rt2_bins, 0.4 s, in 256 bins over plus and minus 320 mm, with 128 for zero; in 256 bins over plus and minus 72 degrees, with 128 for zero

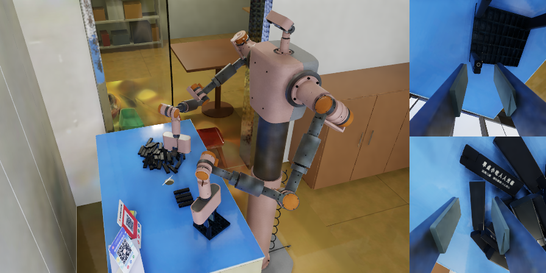R 492 -103 43, 0 0 -100, 77 -64 0, 33. L 501 392 106, -13 -11 -99, -83 -53 16, 29. Camera 825 1243 1141, -28 -78 -56, -94 34 0

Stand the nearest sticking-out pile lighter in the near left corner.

0 128 128 128 128 128 128 151 132 106 135 118 136 147 158
